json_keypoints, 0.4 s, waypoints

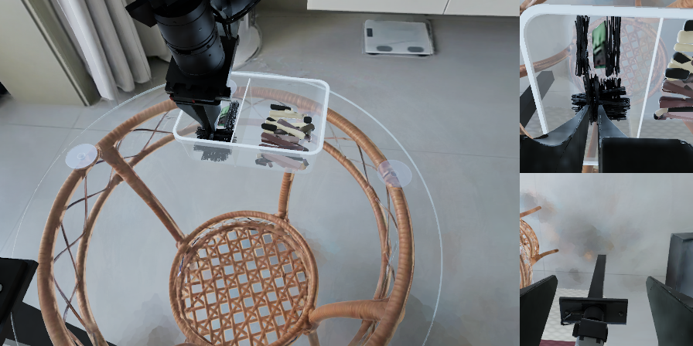R 271 -439 309, 48 1 -88, 1 -100 -1, 87. L 246 96 49, 29 -1 -96, -10 -100 -2, 8. Camera -97 -22 425, 56 9 -82, 9 -99 -4
{"right": {"points": [213.7, -440.3, 414.2, 271.0, -385.8, 309.3, 271.7, -492.8, 308.6]}, "left": {"points": [211.1, 97.5, 163.4, 244.7, 82.2, 48.3, 247.5, 110.3, 48.9]}}

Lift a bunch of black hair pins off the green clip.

{"right": {"points": [213.7, -440.3, 414.3, 271.1, -385.8, 309.4, 271.9, -492.8, 308.8]}, "left": {"points": [202.3, 99.6, 166.0, 235.3, 87.2, 50.9, 237.6, 107.1, 51.1]}}
